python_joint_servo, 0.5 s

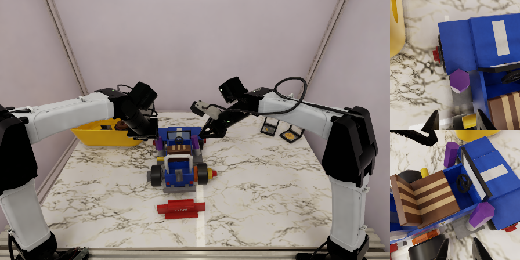R joints 37 115 104 -42 -28 -25, 371 -34 178, 15 68 -71, 95 -30 -9, 22. L joints -35 105 91 -50 -4 -30, 378 159 151, 42 -18 -89, -9 -98 15, 39. Camera -161 -1 647, 76 0 -65, 0 -100 1
right.servo_j([0.637, 2.014, 1.807, -0.735, -0.488, -0.433])
right.gripper.move(0.022)
left.servo_j([-0.614, 1.831, 1.592, -0.868, -0.073, -0.523])
left.gripper.move(0.039)

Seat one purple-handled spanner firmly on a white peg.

right.servo_j([0.634, 2.118, 1.940, -0.797, -0.347, -0.184])
right.gripper.move(0.021)
left.servo_j([-0.623, 1.860, 1.611, -0.830, -0.111, -0.544])
left.gripper.move(0.040)
